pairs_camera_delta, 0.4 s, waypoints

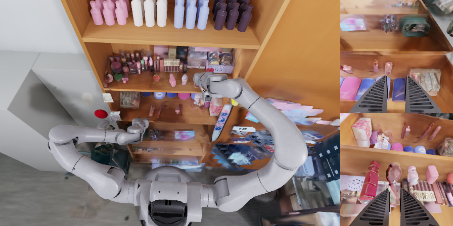R 157 -201 1042, -8 -30 95, -99 9 -6, 24. L -183 39 1316, 2 -24 97, -100 -5 0, 44. Camera 1270, 2 -52 -85

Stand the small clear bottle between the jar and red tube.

R: position x=+1 y=-17 z=+15 rotation rx=+0.4 ry=-0.8 rz=-1.1 grip=-5 | L: position x=+0 y=+0 z=+0 grip=+1
